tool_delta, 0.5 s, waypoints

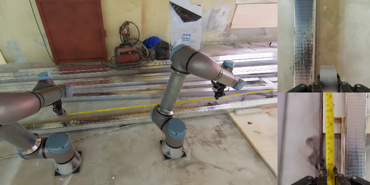R 622 892 1058, -1 100 0, 15 0 -99, 14. L -562 881 886, 5 100 0, -17 0 99, 28. Camera 1003, 0 62 78, 100 0 0

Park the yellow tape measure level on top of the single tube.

R500499491501502500487 L500500500500500500472
